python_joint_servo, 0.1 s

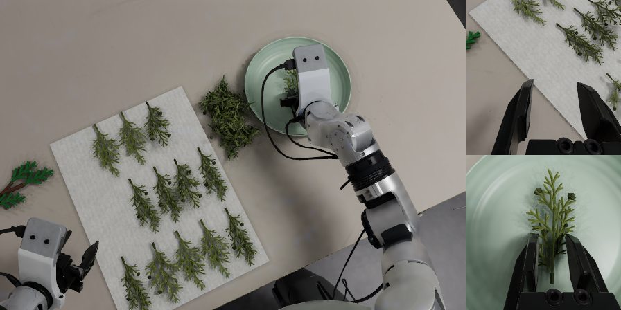R joints -39 -26 9 24 55 53 -32, 415 -203 20, 67 -12 -73, -18 -98 -1, 25. L joints 6 80 4 -9 -53 33 -40, 283 231 88, 55 -49 -67, -66 -75 1, 42. Camera 89 54 926, 27 -11 -96, -36 -93 0
right.servo_j([-0.689, -0.449, 0.156, 0.427, 0.958, 0.929, -0.554])
right.gripper.move(0.025)
left.servo_j([0.099, 1.394, 0.063, -0.165, -0.920, 0.579, -0.700])
left.gripper.move(0.042)

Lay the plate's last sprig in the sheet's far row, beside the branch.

right.servo_j([-0.694, -0.452, 0.149, 0.415, 0.973, 0.962, -0.567])
right.gripper.move(0.000)
left.gripper.move(0.043)
